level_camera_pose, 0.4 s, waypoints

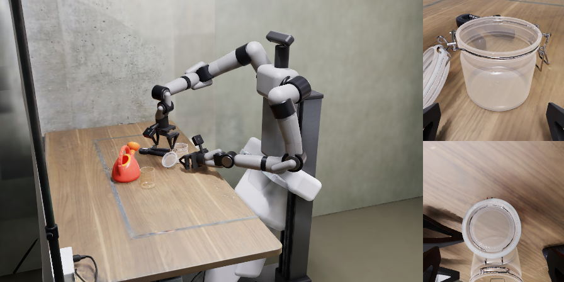R -212 724 1936, 5 100 6, -81 1 58, 89. L -108 803 1973, -67 22 71, 73 -1 68, 89. Camera 839, 0 34 94, 100 0 0
R447681734505600506419501558089 L473701743433522571573499568089

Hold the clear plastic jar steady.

R447681734505600506419501558090 L468702751431522569571500571090
